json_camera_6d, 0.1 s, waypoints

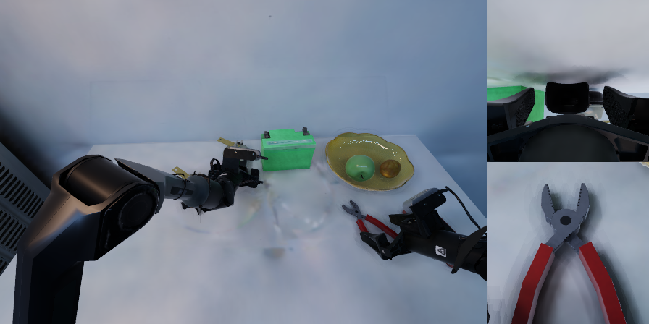R 332 158 553, -31 3 95, 89 -35 30, 91. L -13 27 707, 20 -20 96, -97 -14 18, 86. Camera 548, -4 -70 -72
{"right": {"position": [0.332, 0.158, 0.553], "rotation": [-0.342, -0.935, -0.088, 0.886, -0.353, 0.302], "gripper": 0.091}, "left": {"position": [-0.013, 0.027, 0.707], "rotation": [-0.098, 0.969, 0.225, -0.974, -0.140, 0.179], "gripper": 0.086}}

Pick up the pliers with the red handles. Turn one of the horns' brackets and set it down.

{"right": {"position": [0.330, 0.168, 0.560], "rotation": [-0.345, -0.934, -0.092, 0.884, -0.356, 0.301], "gripper": 0.090}, "left": {"position": [-0.012, 0.026, 0.716], "rotation": [-0.102, 0.968, 0.227, -0.973, -0.145, 0.178], "gripper": 0.085}}
